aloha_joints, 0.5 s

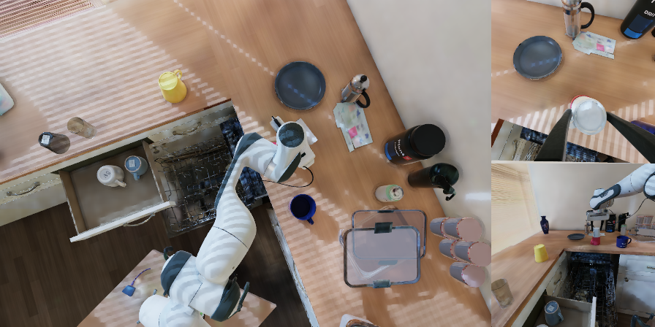R joints -7 25 -3 -83 -4 119 68, 724 -136 148, 14 -9 -99, -52 -85 0, 65. Camera 450 -66 1333, 12 5 -99, 38 -92 0
[-0.116, 0.431, -0.058, -1.451, -0.068, 2.070, 1.194, 0.83]

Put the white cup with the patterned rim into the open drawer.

[-0.114, 0.383, -0.052, -1.425, -0.068, 1.999, 1.162, 0.31]
